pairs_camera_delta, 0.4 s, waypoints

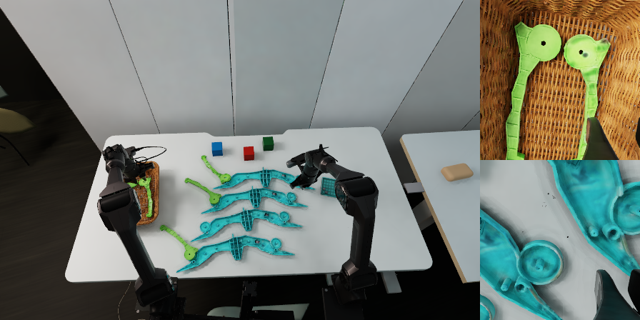R 280 110 1180, 2 54 84, 88 -41 24, 20. L -416 79 1131, 6 47 88, 94 -32 10, 30. Camera 1095, -2 -56 -83

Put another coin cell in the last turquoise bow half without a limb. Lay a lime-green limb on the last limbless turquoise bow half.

R: position x=+124 y=-18 z=+15 rotation rx=-0.3 ry=+16.2 rz=+25.1 grip=+1 | L: position x=+3 y=+26 z=+39 rotation rx=-3.5 ry=+0.2 rz=-1.0 grip=+1
